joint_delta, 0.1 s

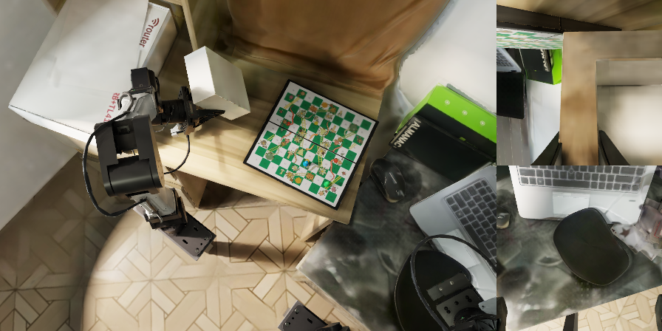R joints -32 67 88 -83 -7 -12, 210 -341 357, 46 -15 -87, -32 -95 -1, 98. L joints 49 93 42 -36 73 -93, 279 306 170, 73 -62 -28, 64 76 0, 22. Camera 4 -3 1170, 20 16 -97, 62 -79 0

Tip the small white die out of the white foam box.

R500500500500500500501 L501497489505518499478
